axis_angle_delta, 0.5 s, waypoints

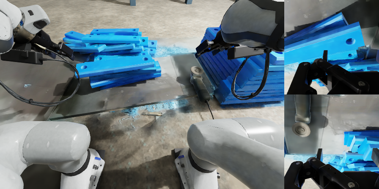R 373 -308 353, 46 13 -88, -24 97 2, 88. L 358 333 352, 48 -10 -87, 19 98 -1, 88. Camera -117 -5 658, 64 -2 -77, -2 -100 1

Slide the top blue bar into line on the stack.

right position: 9.2 6.7 -5.5; rotation: 0.09 -0.07 0.99 33.6
left position: 4.8 4.3 -5.5; rotation: -0.11 -0.10 -0.99 25.5
